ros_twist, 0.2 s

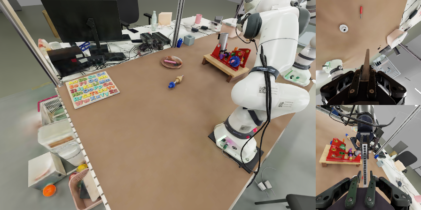R 396 -382 337, 61 60 -51, 78 -35 52, 33. L 424 -304 340, -4 -84 -55, 79 -36 49, 23. Camera 4 1086 669, 47 -45 -76, -62 -78 7

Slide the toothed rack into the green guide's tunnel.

right_twist: {linear: {x: 0.000, y: 0.000, z: 0.000}, angular: {x: 0.01, y: 0.01, z: 0.01}}
right_gripper: {position: 0.033}
left_twist: {linear: {x: 0.000, y: 0.000, z: 0.000}, angular: {x: 0.00, y: 0.00, z: 0.00}}
left_gripper: {position: 0.000}
